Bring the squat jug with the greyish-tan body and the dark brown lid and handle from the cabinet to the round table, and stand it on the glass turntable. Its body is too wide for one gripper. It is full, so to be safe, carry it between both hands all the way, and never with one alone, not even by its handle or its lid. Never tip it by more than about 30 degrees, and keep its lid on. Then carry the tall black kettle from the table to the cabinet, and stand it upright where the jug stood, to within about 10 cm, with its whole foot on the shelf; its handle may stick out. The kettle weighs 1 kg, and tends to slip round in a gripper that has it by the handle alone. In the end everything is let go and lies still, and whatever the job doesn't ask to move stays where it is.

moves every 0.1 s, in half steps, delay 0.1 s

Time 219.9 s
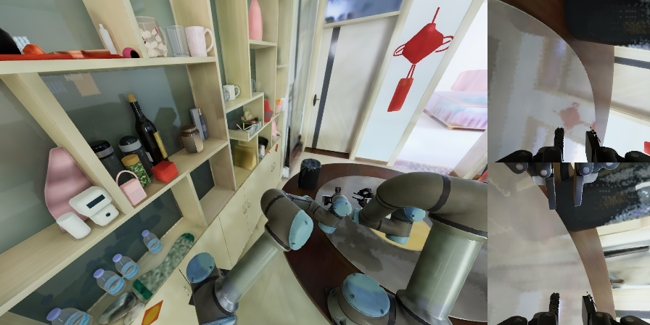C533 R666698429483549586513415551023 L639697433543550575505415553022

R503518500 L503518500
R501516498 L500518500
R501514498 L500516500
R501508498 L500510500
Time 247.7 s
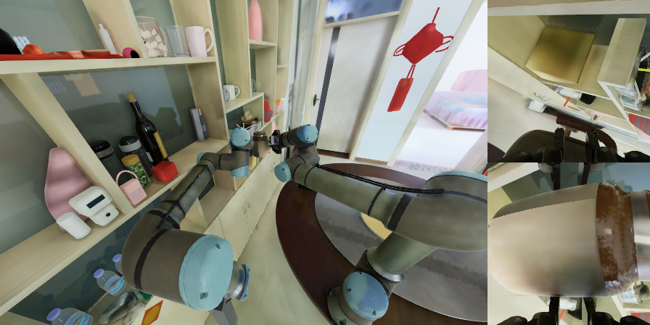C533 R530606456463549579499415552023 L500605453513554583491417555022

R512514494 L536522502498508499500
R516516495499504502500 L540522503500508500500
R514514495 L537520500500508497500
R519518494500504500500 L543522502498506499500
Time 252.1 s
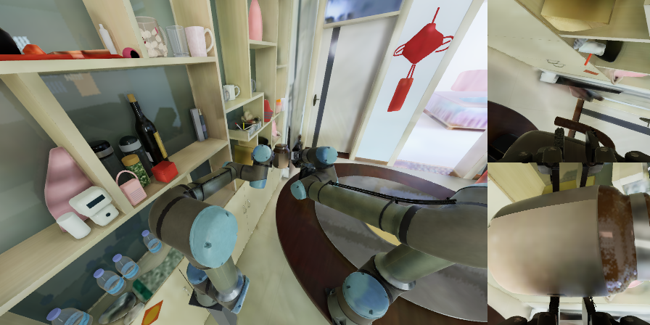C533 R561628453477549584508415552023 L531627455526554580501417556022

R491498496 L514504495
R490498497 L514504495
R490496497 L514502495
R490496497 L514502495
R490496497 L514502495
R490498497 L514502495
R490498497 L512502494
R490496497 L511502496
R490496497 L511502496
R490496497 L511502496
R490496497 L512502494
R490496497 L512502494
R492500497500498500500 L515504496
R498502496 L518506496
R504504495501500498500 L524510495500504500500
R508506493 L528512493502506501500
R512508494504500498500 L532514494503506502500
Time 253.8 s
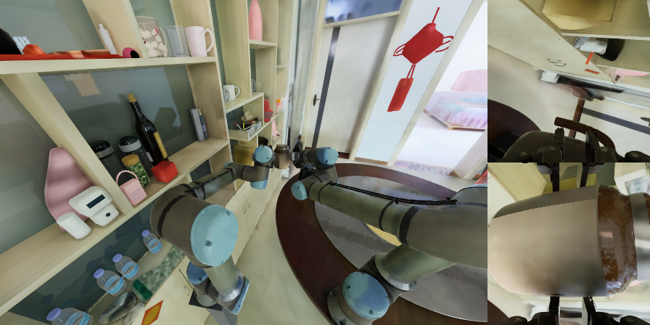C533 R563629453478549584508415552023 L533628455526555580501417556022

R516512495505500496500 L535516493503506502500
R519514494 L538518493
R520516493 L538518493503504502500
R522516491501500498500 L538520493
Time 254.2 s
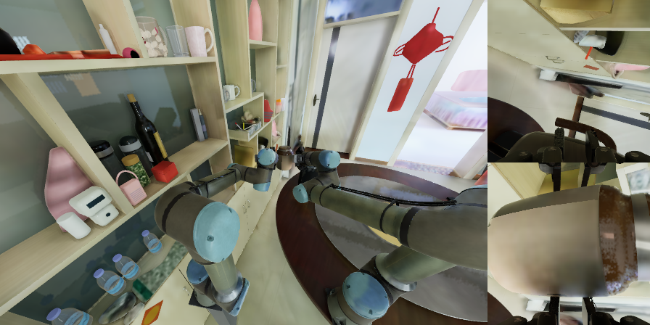C533 R568631452480548586507413550023 L537631455527553580504416555022

R516516492 L535518493504504501500
R518514493504500498500 L536518492
R520514493 L537518490503506500500
R520516493503500500500 L539520491
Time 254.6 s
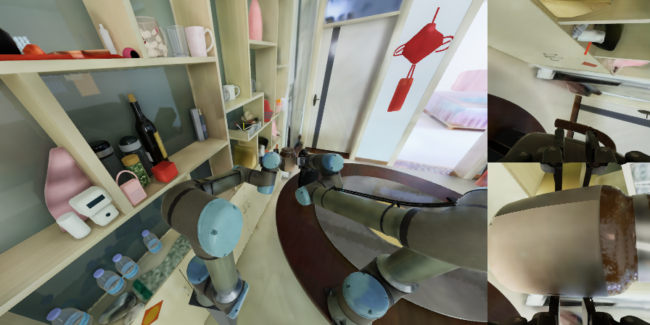C533 R572634451482547587506413548023 L542634454527552581505415553022

R518516493 L536518492
R518516493503500500500 L536518492502504501500
R519516491 L537516490
R520516490503498500500 L539516491
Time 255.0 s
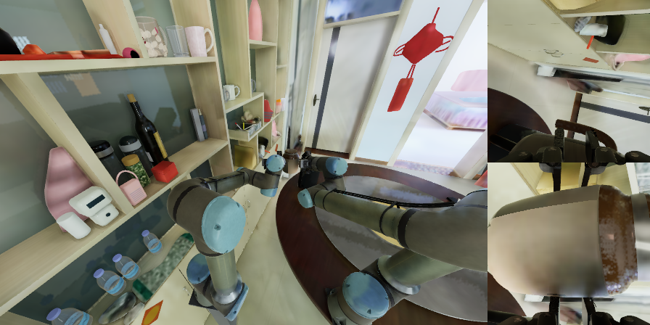C533 R577637450483546587506412547023 L547637453528551581506415552022

R518514493 L536516492503504500500
R518514493503498500500 L536516492
R518516493 L536516489
R520518490503500500500 L538518489501504498500
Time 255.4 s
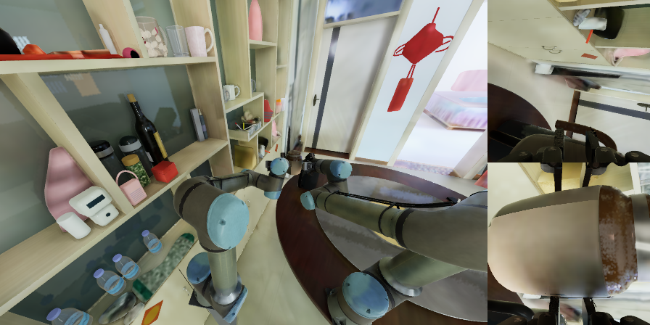C533 R582640449484545588506411546023 L552640453528550582507414550022

R518514493 L536514489
R518516493 L536514492
R518516493503498500500 L536516489503502500500
R520516490 L537518490
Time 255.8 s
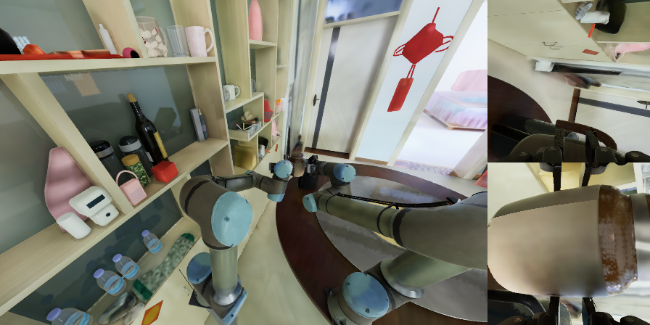C533 R587643448485544589506411545023 L556643452529549582507413549022

R519516491 L536516489
R519514491 L537516490501504498500
R518516493502498501500 L537516490
R519516491 L537516490
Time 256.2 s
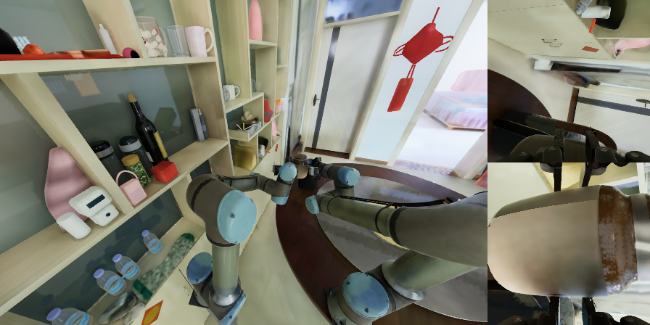C533 R592645447485543589506410544023 L561646450529548583507413548022

R518516493 L536516489
R519516491 L536516489501504498500
R519516491502498501500 L537516490
R519516491 L538516489
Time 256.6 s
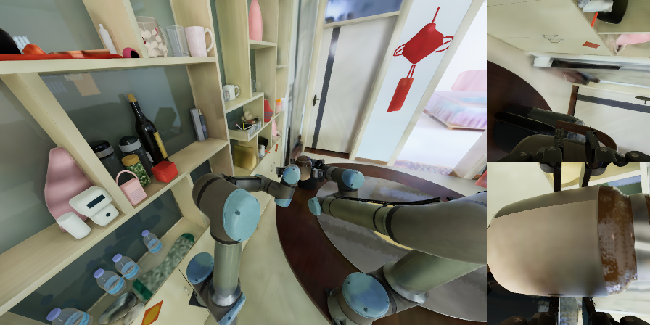C533 R597648445486542590506410543023 L566648450530547583507412547022

R518516493 L536514489
R518516493500498500500 L536516489
R519516491 L536516489
R519516491 L538518489
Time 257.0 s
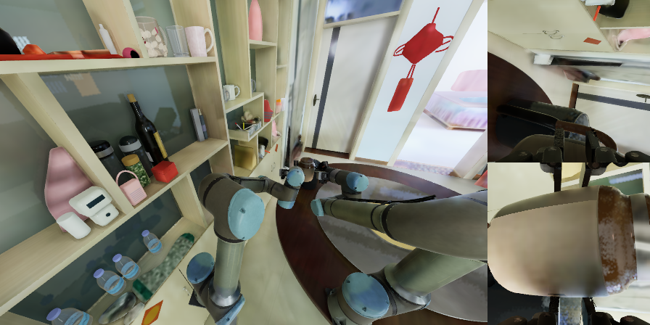C533 R601651444486542590506410543023 L571651449530547583507412547022

R518516493502500501500 L536516489501504498500
R518516493 L536516489
R519516491 L537516487
R522516491 L538518489
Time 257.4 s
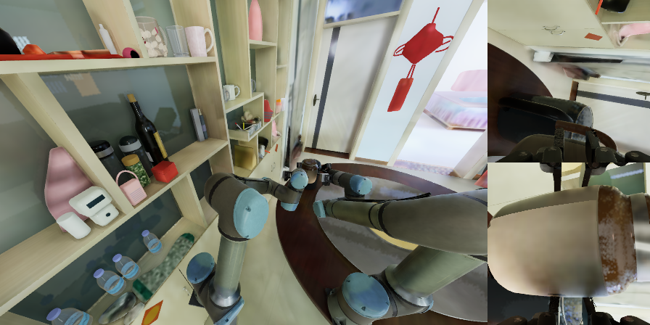C533 R606654443487541590507410542023 L576654448531547583507412547022

R519516491 L536518489498504499500
R518516493 L536518489
R518516493 L536516489
R520518493 L538518489
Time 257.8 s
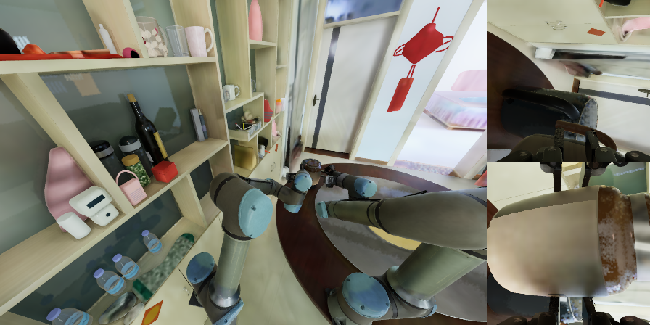C533 R611657442487541590507410542023 L581657447531547583508412547022

R519516491500500500500 L537516487
R519516491 L537516487500504500500
R518516493 L536516489
R520516493 L538518489
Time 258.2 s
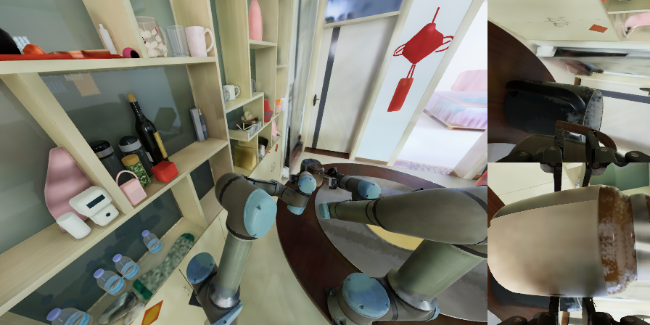C533 R616660441489541590507410542023 L586660445531547582508412547022

R518516493 L536516489
R518514493 L536516489
R518516493 L534516488498504499500
R519516491 L537518487
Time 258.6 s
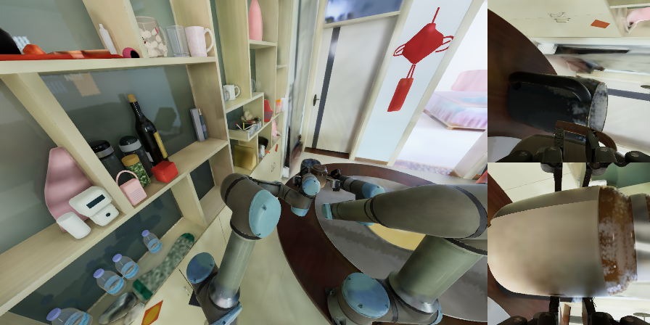C533 R621663440489541590507410542023 L590663445532547582509412547022

R518516493 L537516487
R518516493500500500500 L537518487
R518516493 L537518487501504498500
R519516491 L537518487
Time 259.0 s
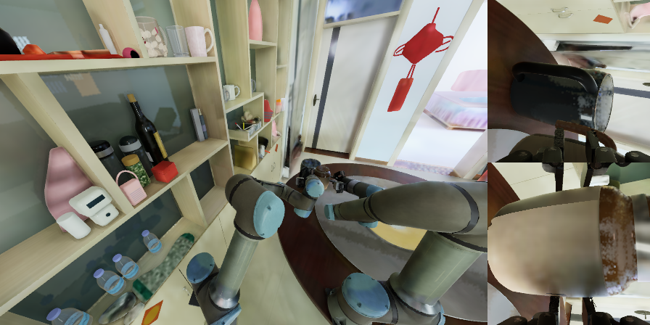C533 R626666438489541590507410542023 L595666444532547582509412547022

R519516491 L537518487
R518514493 L537516487
R519514494 L537516487
R519514494 L537518487
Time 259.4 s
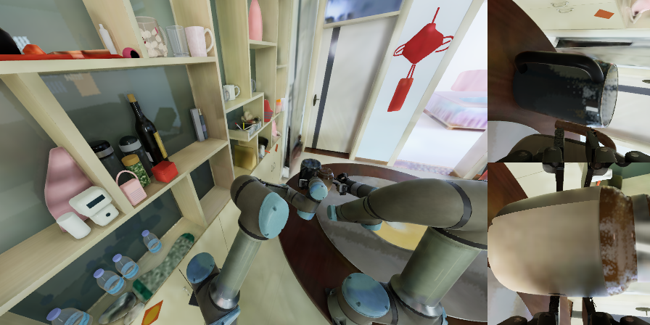C533 R631669437490542590507410542023 L600669443533547582509412546022

R516514495502500501500 L534518488500504500500
R516514495 L534518488
R518514493 L535516486
R520516493 L538518486
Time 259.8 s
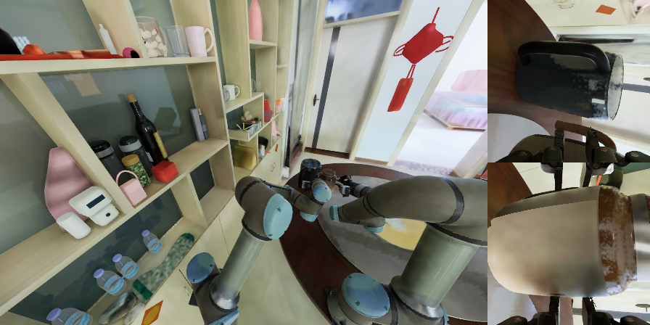C533 R635672436491541591508410542023 L605672442533547582509412546022

R519514494 L535516486498504499500
R519514494 L537518487
R519514494 L537518487
R520516493 L537520487
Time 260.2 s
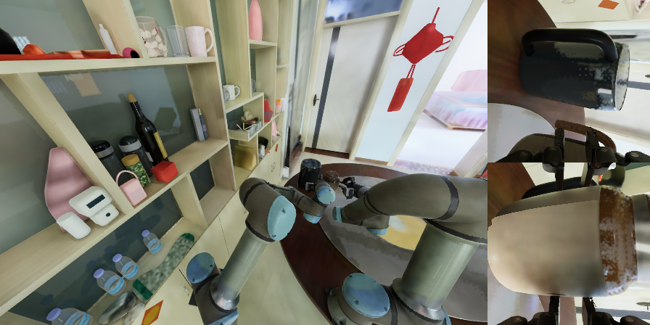C533 R640675435491541591508410542023 L610675441534547582509412546022

R516514495500498500500 L535518486
R518514493 L535518486
R519514494 L535516486500504500500
R519516494502500501500 L536518485
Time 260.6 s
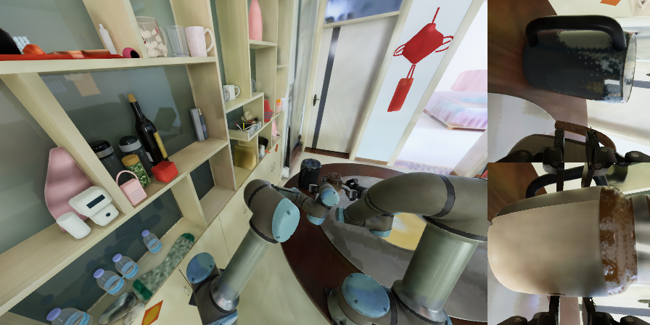C533 R645678433491542590508410542023 L615678440534547582510412546022

R519514494 L535518486
R518514493 L535518486
R519514494 L536518485
R519514494 L537520487498504499500
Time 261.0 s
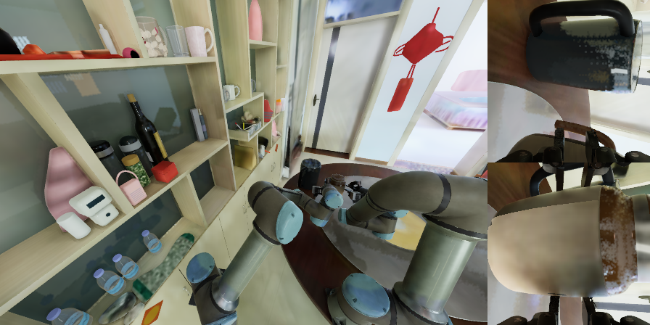C533 R650681432492541591509410542023 L620680439535547581510412546022

R518514496 L535518486
R518514493 L535518486
R516514495 L535518486
R519516494500500500500 L536520485
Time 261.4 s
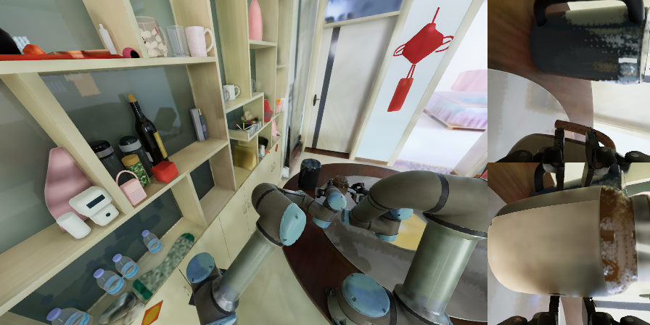C533 R655684431492541591509410542023 L625683438535547581510412546022

R516514495 L535518486
R518516493 L533520485500504500500
R519516494 L535520486
R518516496 L535520486
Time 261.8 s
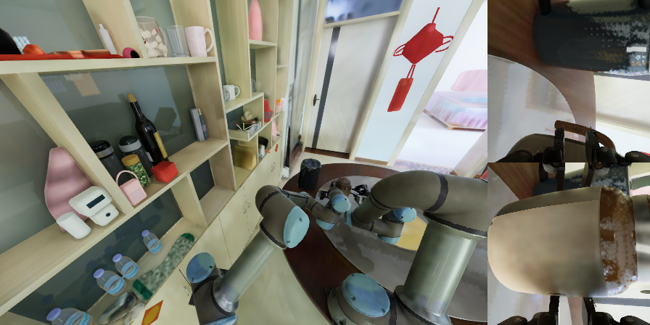C533 R659687430493542591509410542023 L629687437536547581511412546022

R518514496 L535520486
R516516495 L533520485498504499500
R514518495 L531522485
R512518497 L530522487
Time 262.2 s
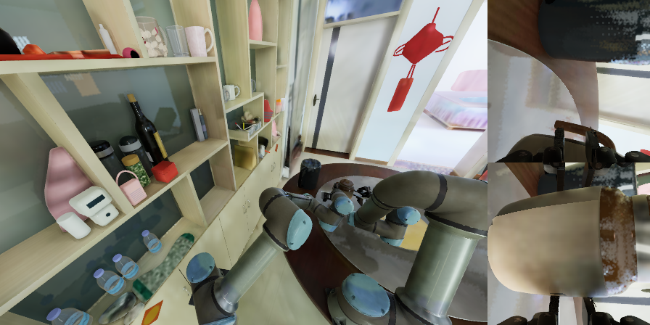C533 R664691429493542591509410542023 L634690436536547581511412546022

R510516497 L527520487
R507512498502500501500 L524516488
R502512497 L520516487
R500514497 L517518487
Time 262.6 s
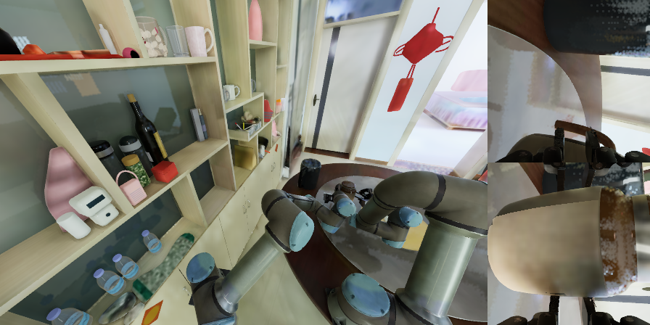C533 R667694428494541591509410542023 L637693435537547580511412546022

R498516499 L514518488
R497512500 L513516490
R497510500 L513514490
R497510500 L513514490
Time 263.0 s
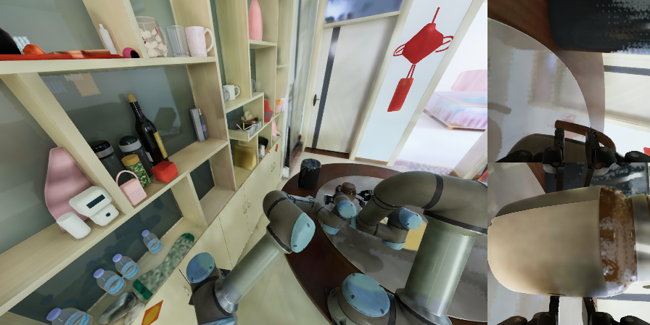C533 R668696428494541591510410542023 L638696435537547580511412546022

R494506501 L512510491
R493506500 L510508490
R493506500 L510508490
R493508500 L510510490
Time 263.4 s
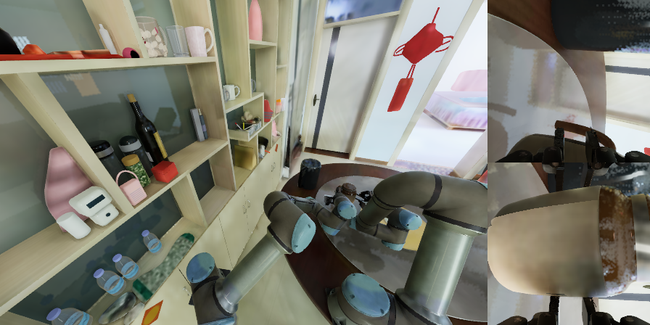C533 R669698428494541591510410542023 L639697435536547580511412546022

R492506501 L509510492
R492504501 L509508492
R492504501 L507508490
R492506501 L507508490
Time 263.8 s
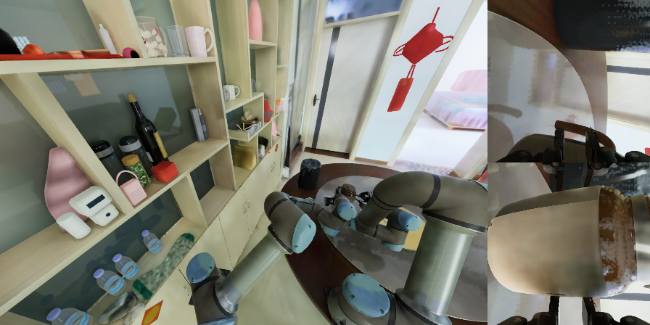C533 R669699428494541591510410542023 L639699435536547580511412546022

R492504501 L507508490
R492504501 L507508490
R492502501 L507508490
R492504501 L507508490
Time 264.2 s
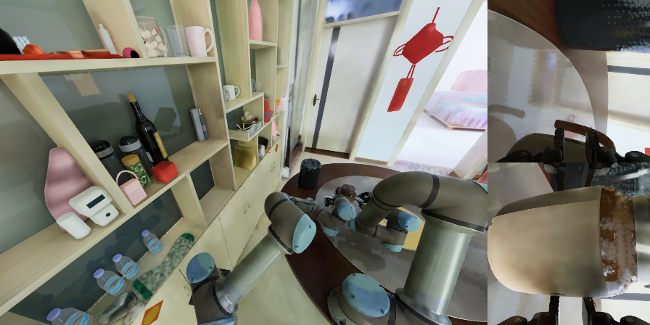C533 R669700428494541591510410542023 L639700435537547580511412546022

R492504501 L507508490
R492504501 L507510490
R492504501 L507510490
R492504501 L507510490
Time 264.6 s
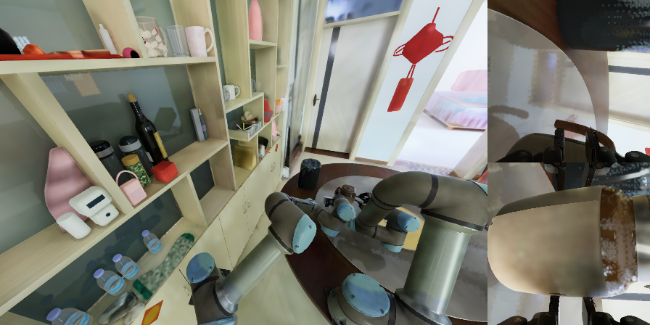C533 R669701428494541591510410542023 L639701435537547580511412546022

R492504501 L507508490
R492500501 L507506490
R492500501 L507504490
R492498501 L507504490
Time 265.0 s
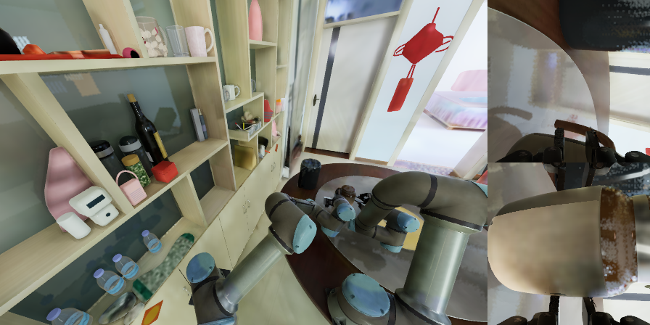C533 R669702428494541591510410542023 L639701435537547580511412546022

R492498501 L509504492
R492498501 L509504492
R492498501 L507504490
R492498501 L507502490
R492498501 L507502490
R492498501 L507502490
R492498501 L507502490
R492498501 L507502490
R492498501 L507502490
R492498501 L507502490
R492500501 L507506490501504498500
R492504501 L507508490
R492506501 L507510490
R492506501 L507510490
R492504501503498500500 L507510490
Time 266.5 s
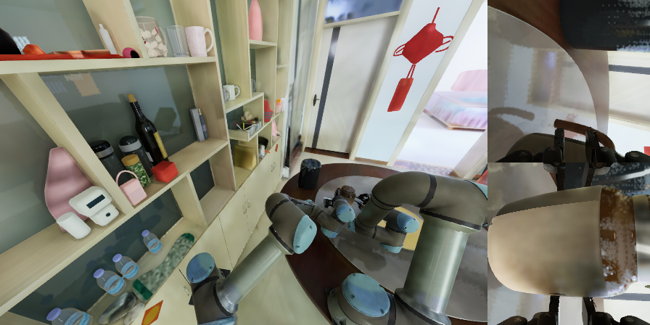C533 R669703428494541591510410542023 L639702435537546581511412545022

R492504501 L507510490501502498500
R492502501 L506508492
R492502501 L506508492
R493502500 L506506492
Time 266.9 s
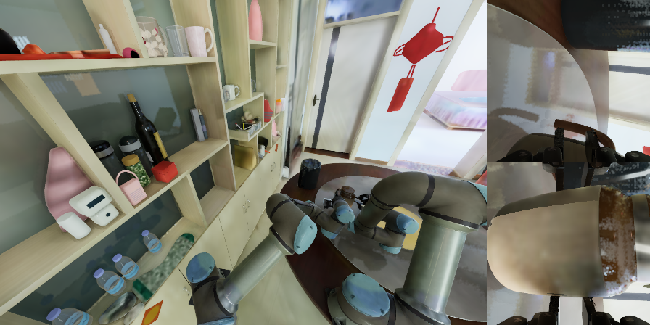C533 R669704428494541591510409541023 L639703435537545581510411545022

R493504500503498500500 L506508492
R494502498 L504508491502502501500
R492502497 L504508491
R494502495 L503508490
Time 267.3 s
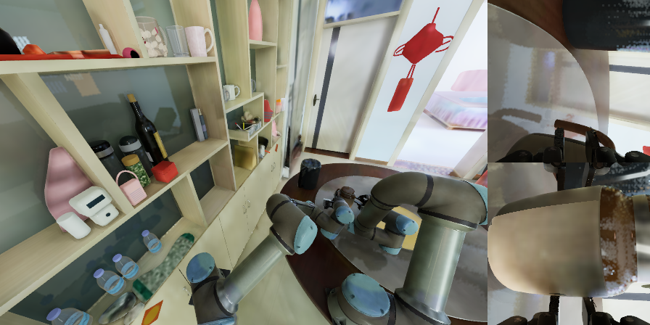C533 R669705428495540592509409540023 L639704434537545581511411544022

R495502496 L503506492
R497502498 L503506492
R498502496 L502506494
L501506496
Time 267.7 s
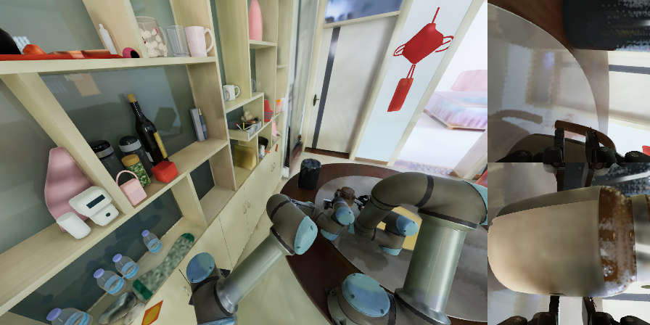C533 R669705427494539592509409540023 L639704434537545581511411544022

L501506496
L501506496
L501504496
L501504496
L501504496
L502504497
L502502497
L502502497
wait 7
R501498498 L498502499
R507498498 L494502501
R510496497 L489500502
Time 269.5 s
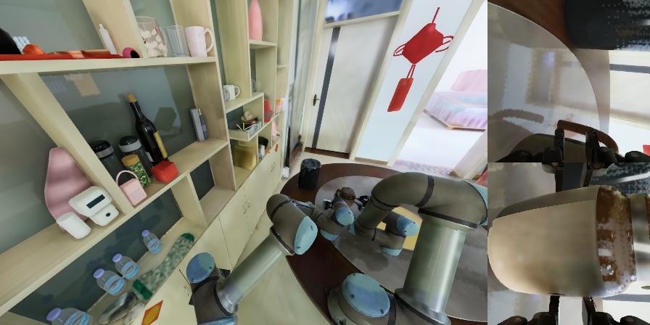C533 R669705427494539592509409540023 L639705434538545581511411544022

R514494498 L485494504
R511488496500502500508 L485492507500498500508
R511482496501502498508 L486492509500498500508
R509474492501502498508 L482492514500498500508
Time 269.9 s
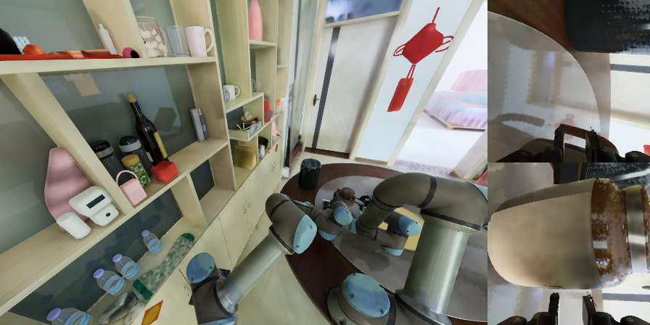C533 R670704426494540592509409540027 L637705434538545581511411544026

R512470491 L478492513
R510466490 L477488515
R509466492 L474488515
R508466493 L475488517
